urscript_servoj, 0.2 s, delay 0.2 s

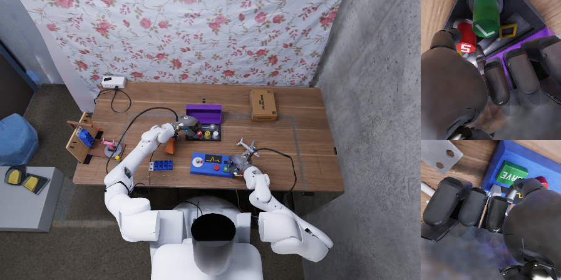R joints -73 -47 -26 -146 -46 -49 38, 378 -101 78, -8 30 -95, -95 27 17, 0, tips -48 -160 222, -50 -164 224, -21 -142 134, -1 -145 130, 17 -145 120. L joints 18 36 54 -69 25 -17 -11, 608 57 38, -6 -25 -97, 97 -26 0, 26, tips -75 150 215, -76 188 216, -35 150 115, -16 152 116, 7 158 113. Camera -142 16 1306, 49 -2 -87, 0 -100 2
servoj([-1.2669, -0.8280, -0.4503, -2.5558, -0.8012, -0.8575, 0.6575]) # right
rq_move(255) # right
set_thumb([-0.048, -0.160, 0.222]) # right
set_index([-0.050, -0.164, 0.224]) # right
set_middle([-0.021, -0.142, 0.134]) # right
set_ring([-0.001, -0.145, 0.130]) # right
set_little([0.017, -0.145, 0.120]) # right
servoj([0.3162, 0.6368, 0.9492, -1.2057, 0.4301, -0.2899, -0.1861]) # left
rq_move(185) # left
set_thumb([-0.075, 0.150, 0.215]) # left
set_index([-0.076, 0.188, 0.216]) # left
set_middle([-0.035, 0.150, 0.115]) # left
set_ring([-0.016, 0.152, 0.116]) # left
set_little([0.007, 0.158, 0.113]) # left

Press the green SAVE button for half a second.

servoj([0.3236, 0.6828, 0.9210, -1.3199, 0.3991, -0.2349, -0.2478]) # left
rq_move(255) # left
